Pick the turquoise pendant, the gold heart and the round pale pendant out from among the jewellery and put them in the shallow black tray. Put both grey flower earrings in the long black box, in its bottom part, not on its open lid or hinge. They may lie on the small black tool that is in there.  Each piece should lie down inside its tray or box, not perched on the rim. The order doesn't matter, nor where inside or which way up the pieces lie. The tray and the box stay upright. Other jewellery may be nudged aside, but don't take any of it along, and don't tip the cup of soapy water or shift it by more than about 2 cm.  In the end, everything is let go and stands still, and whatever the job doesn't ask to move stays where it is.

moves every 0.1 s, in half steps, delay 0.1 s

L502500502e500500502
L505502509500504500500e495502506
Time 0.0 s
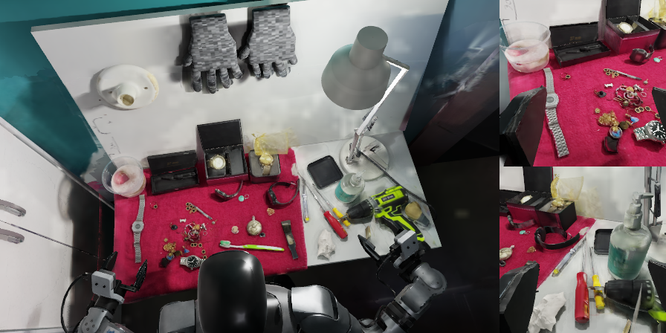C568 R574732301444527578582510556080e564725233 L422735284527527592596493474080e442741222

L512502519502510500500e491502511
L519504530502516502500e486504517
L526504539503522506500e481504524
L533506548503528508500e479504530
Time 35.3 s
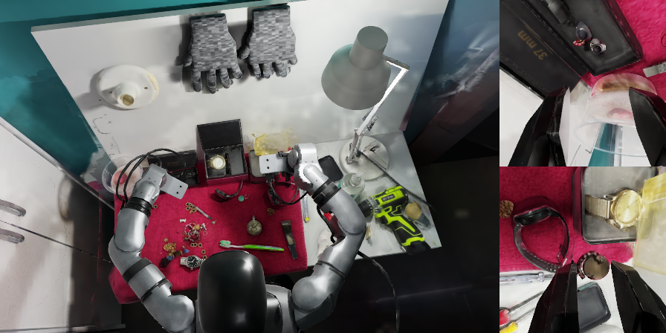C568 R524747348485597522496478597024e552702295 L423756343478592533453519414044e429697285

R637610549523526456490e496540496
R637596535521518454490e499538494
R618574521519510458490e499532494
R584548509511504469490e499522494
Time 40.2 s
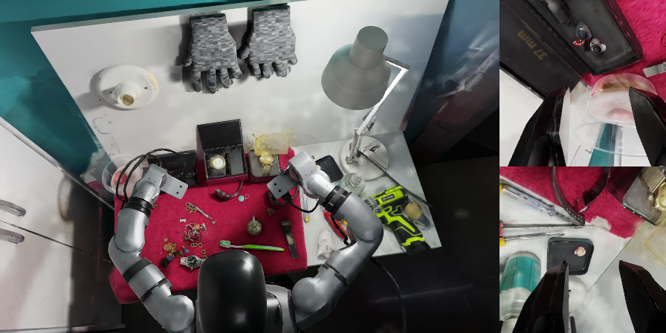C568 R529737338509597523444485581036e558692290 L423756343478592533453519414044e429697285

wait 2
R492508499498498500500e496502504
R474530495496490500500e487504511
R453560487490478497500e476506519
R437588473487468495500e465510526
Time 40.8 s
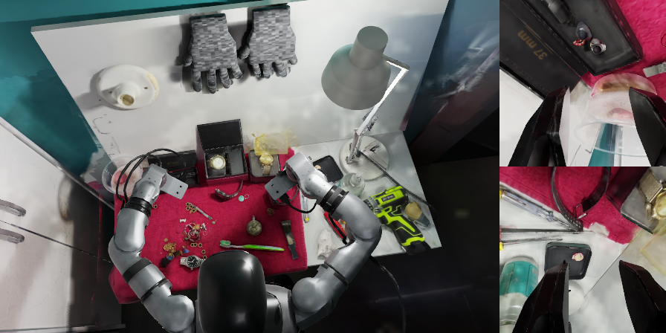C568 R525741337507597522439487578036e555692292 L423756343478592533453519414044e429697285

R432606458485462492500e457512529
R440614445483462490500e453512529
R454610439483464490500e453510527
R472598441485468488500e455508521
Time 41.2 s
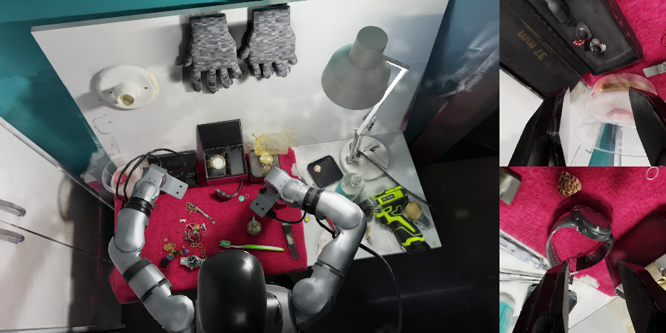C568 R512758329506599515422495562036e548694297 L423756343478592533453519414044e429697285

R489580449487474489500e464506516
R502554464491484491500e475504509
R508528481495492493500e489500505
R507512493
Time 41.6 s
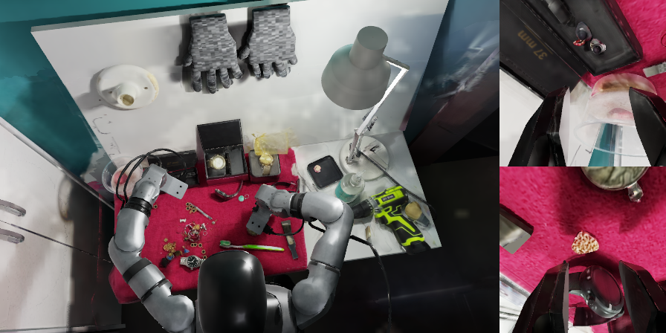C568 R510768322509599511415502553036e543695299 L423756343478592533453519414044e429697285

R504506496
R502506496
R504504498
R504504498
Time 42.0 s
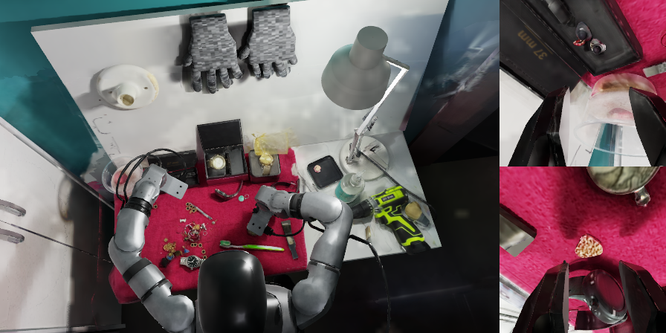C568 R510768322509599510415503552036e543695299 L423756343478592533453519414044e429697285

R502502498
hold
hold
hold
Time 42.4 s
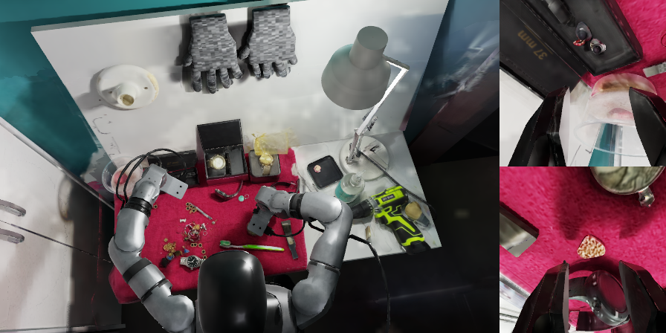C568 R511769322510599510414503552036e542696299 L423756343478592533453519414044e429697285

R502522504
R505542509
R507542507
R507530507
R506514503
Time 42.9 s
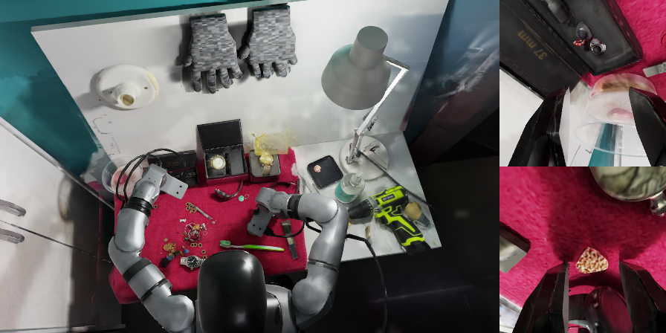C568 R511774322509599510415503552036e541698300 L423756343478592533453519414044e429697285

R504508502
R504506498500500500480
R506506499500500500480
R506506497500500500488
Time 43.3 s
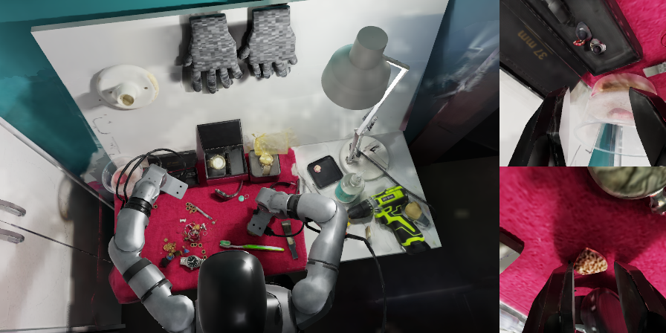C568 R511775323509599510415502552024e541699300 L423756343478592533453519414044e429697285

R506506497500500500492
R504506496500502498492
R504506496498502498492
R504480496
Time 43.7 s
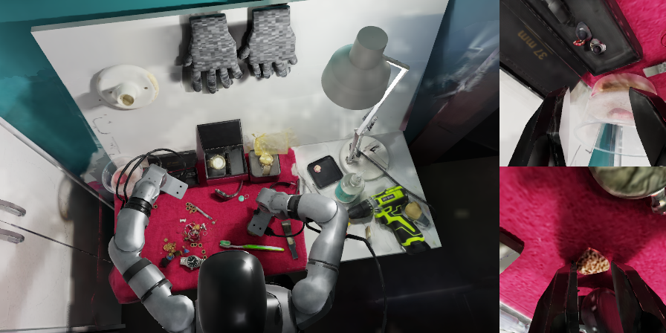C568 R511775323509599511414502552024e542698300 L423756343478592533453519414044e429697285

R502454496
R503436492491508509490
R497432490484514518490
R499434488479520524490
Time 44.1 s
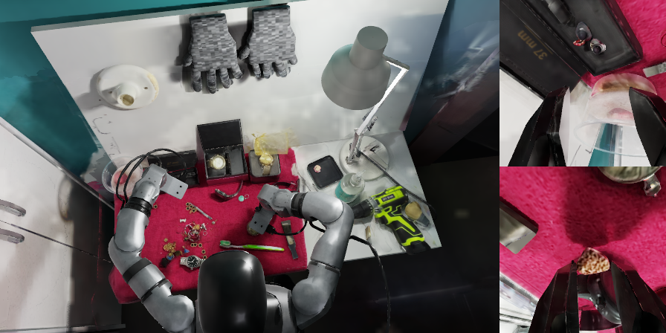C568 R513767323507600507417502556024e545694298 L423756343478592533453519414044e429697285

R493432487477520526490
R493430489479522528490
R493428491479522528490
R493426493479520528490
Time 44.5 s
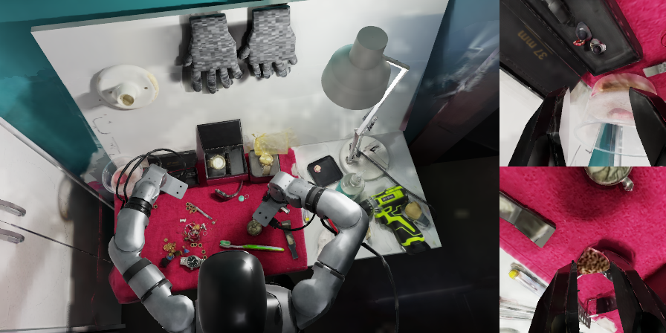C568 R514756321493600494426499567024e551689295 L423756343478592533453519414044e429697285

R493426493479520528490
R492448497486514521490
R490470499495506511490
R490486501
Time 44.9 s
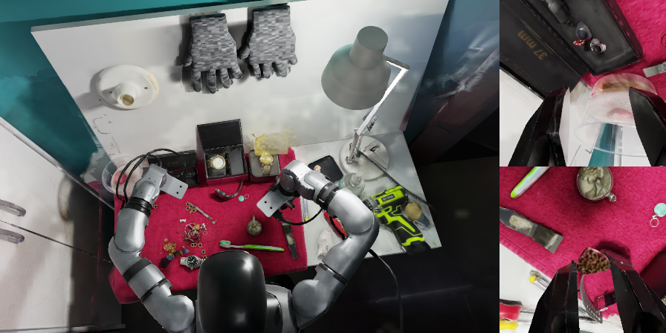C568 R514748320482597486433498574024e554687292 L423756343478592533453519414044e429697285

R494490501
R494490503
R494490503
R494492501
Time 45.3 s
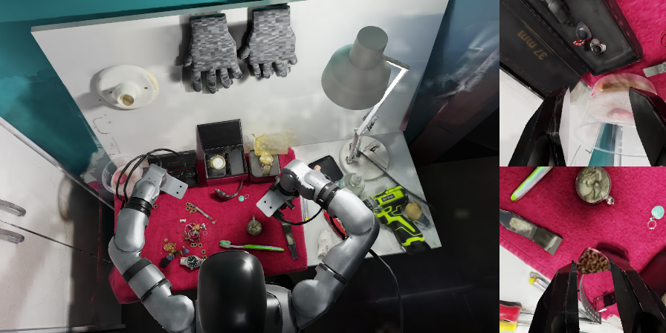C568 R513747320481597486432498574024e554687292 L423756343478592533453519414044e429697285

R498496502
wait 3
R503504508502504498490e498502502
R513514532507516495490e495510506
R529530564513532489490e491520511
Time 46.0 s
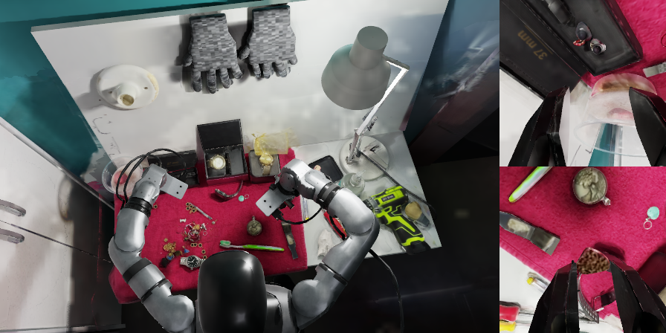C568 R514747321481597487434497575024e554688293 L423756343478592533453519414044e429697285

R550546592520548482490e484532516
R577554609527562477490e482540518
R600558613531570471490e480548516
R621556606532574465490e480552514
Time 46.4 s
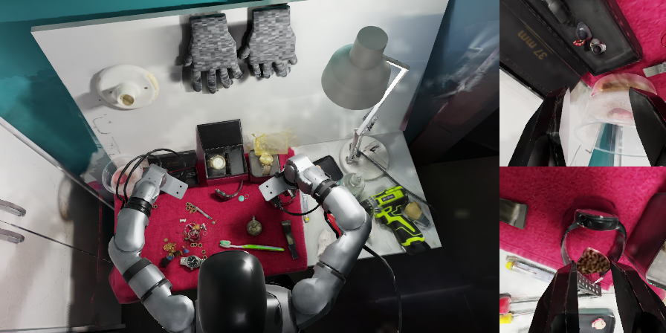C568 R524756337491600504461493592024e551694295 L423756343478592533453519414044e429697285

R635552589532572461490e479554512
R642542568531568459490e479550508
R636532543526560461490e483544504
R614522524520546466490e486534502
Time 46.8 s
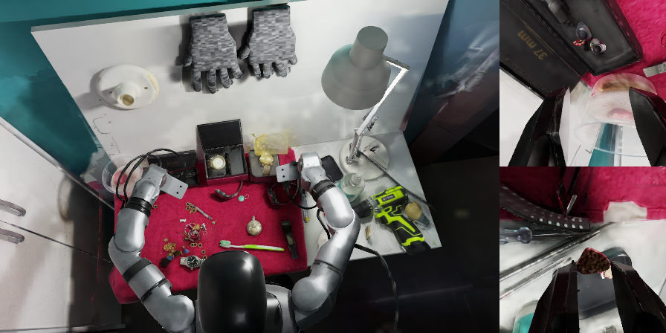C568 R545766349516597518498482598024e548702297 L423756343478592533453519414044e429697285

R581512511513530475490e490522501
R546504505508514485490e494512499
R524500503503504490490
R514500502501500492490
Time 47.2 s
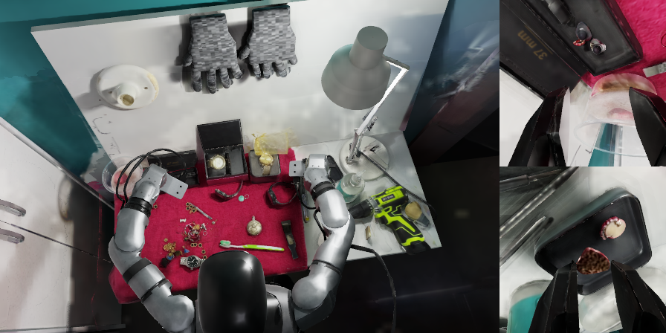C568 R554767351526594520509477597024e546706297 L423756343478592533453519414044e429697285

R512500501501500492490
R510500499501498494490
R510500499501498494490
R508500499
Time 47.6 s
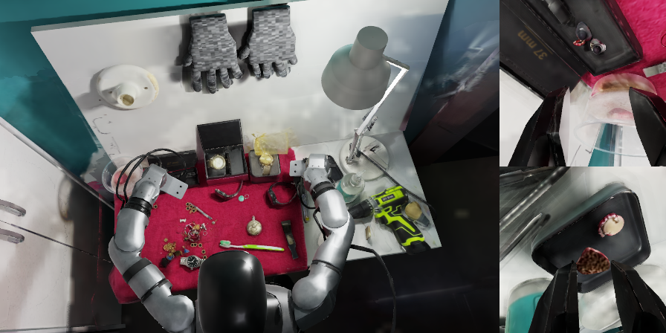C568 R554767351527594521509476597024e546706297 L423756343478592533453519414044e429697285

R506502499
R504502498
hold
hold
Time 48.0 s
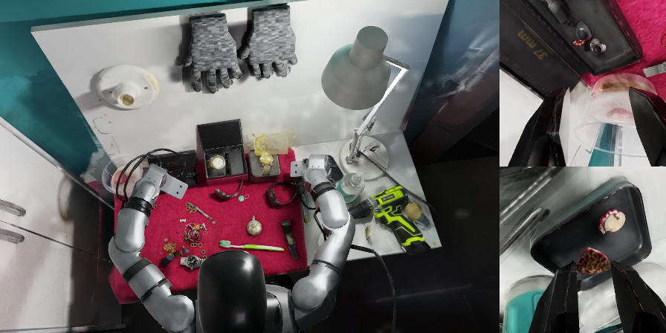C568 R555767351529594521508476597024e546707297 L423756343478592533453519414044e429697285

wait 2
R500518500
R498534500
R500532500
R500518502
R500506502
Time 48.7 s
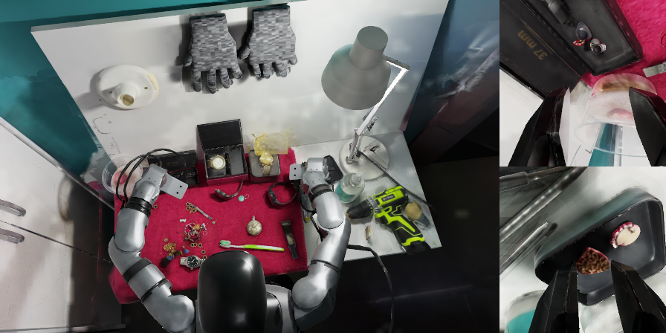C568 R555772351529593520508476597024e544709297 L423756343478592533453519414044e429697285

R498504502
R498500502500500502514
R498500502500500502507
hold
